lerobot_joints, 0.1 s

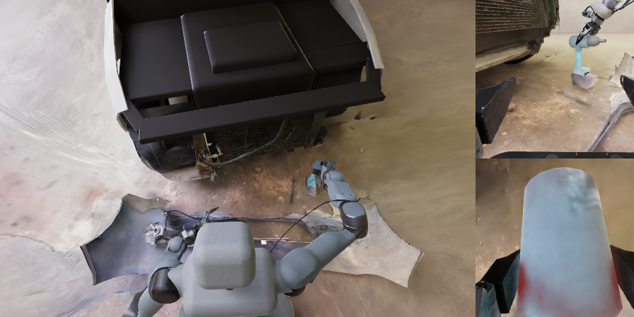R joints 9 34 -80 49 109 -19 -4, 662 -565 254, 61 -4 -79, -16 -99 -7, 68. L joints 81 -57 -14 -92 -27 -28 40, 374 57 320, 56 -83 5, -83 -56 -2, 89. Camera -91 -42 1652, 53 0 -85, -4 -100 -2
{"right_j1.pos": 9.5, "right_j2.pos": 33.7, "right_j3.pos": -80.0, "right_j4.pos": 49.4, "right_j5.pos": 109.0, "right_j6.pos": -18.5, "right_j7.pos": -3.9, "right_grip.pos": 67, "left_j1.pos": 81.4, "left_j2.pos": -57.4, "left_j3.pos": -14.0, "left_j4.pos": -92.3, "left_j5.pos": -26.5, "left_j6.pos": -28.3, "left_j7.pos": 40.3, "left_grip.pos": 88}

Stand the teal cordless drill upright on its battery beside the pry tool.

{"right_j1.pos": 7.9, "right_j2.pos": 35.5, "right_j3.pos": -79.7, "right_j4.pos": 45.0, "right_j5.pos": 109.7, "right_j6.pos": -18.4, "right_j7.pos": -6.3, "right_grip.pos": 27, "left_j1.pos": 81.4, "left_j2.pos": -57.3, "left_j3.pos": -14.0, "left_j4.pos": -92.3, "left_j5.pos": -26.5, "left_j6.pos": -28.3, "left_j7.pos": 40.3, "left_grip.pos": 89}
